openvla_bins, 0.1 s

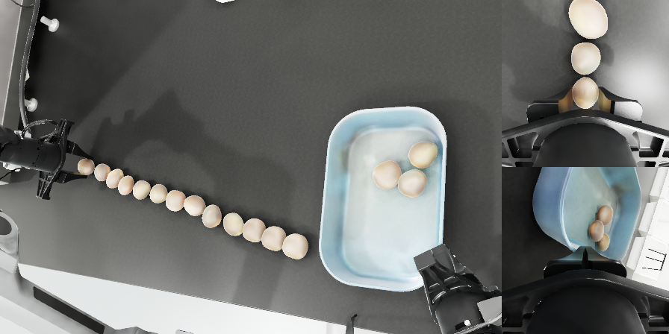R 230 109 580, 4 -56 83, -63 -66 -42, 0. L -359 -2 1028, 48 19 86, -29 96 -5, 35. Camera 693, -52 -23 -83

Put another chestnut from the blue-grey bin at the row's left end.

127 126 127 131 127 128 0 130 129 129 128 128 128 51
